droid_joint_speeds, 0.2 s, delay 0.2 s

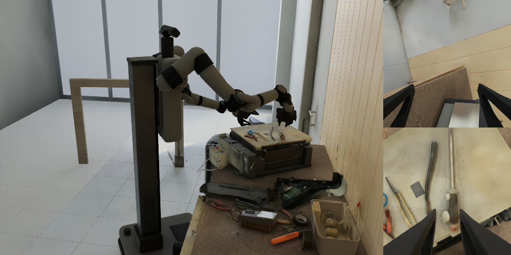R joints -35 22 -24 -80 -12 45 -70, 629 -120 234, 14 50 -86, 88 -45 -12, 32. L joints -14 22 -14 -67 92 2 4, 674 266 138, 91 -5 -42, 35 -45 82, 88. Torso joints 601. Base. Camera -490 -1719 906, 33 88 -34, 94 -35 0

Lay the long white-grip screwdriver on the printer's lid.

[0.13, 0.54, 0.00, -0.94, 0.29, 0.53, 0.00, 0.46, 0.00, 0.00, 0.00, 0.00, 0.00, 0.00, 0.00, 0.02, 0.000, 0.000, 0.000, 0.00]
